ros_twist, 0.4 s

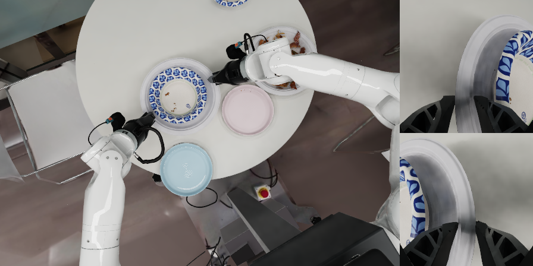R 512 -87 111, 35 47 -81, -1 -86 -50, 15. L 509 156 114, 36 -45 -81, 5 -86 50, 18. Camera 305 84 971, 8 -5 -100, -50 -86 0

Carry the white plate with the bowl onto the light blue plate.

right_twist: {linear: {x: -0.174, y: 0.089, z: -0.008}, angular: {x: -0.01, y: 0.00, z: 0.06}}
right_gripper: {position: 0.000}
left_twist: {linear: {x: -0.190, y: 0.090, z: -0.009}, angular: {x: 0.00, y: -0.01, z: 0.06}}
left_gripper: {position: 0.000}
